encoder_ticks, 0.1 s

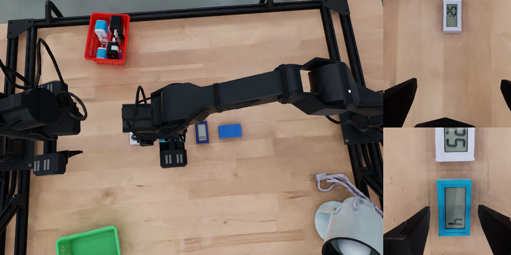R joints 1 140 117 -58 1 -1, 7 47 29, 0 14 -99, 100 0 0, 45. L joints 2 56 43 -55 0 1, 4 247 132, 0 -36 -93, -100 0 0, 78. Camera -129 1 722, 21 -2 -98, -8 -100 0
2061,3645,3382,1391,2058,2037,45,2071,2686,2540,1419,2051,2064,78

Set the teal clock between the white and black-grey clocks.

2062,3633,3431,1330,2057,2033,79,2071,2686,2540,1419,2051,2064,79
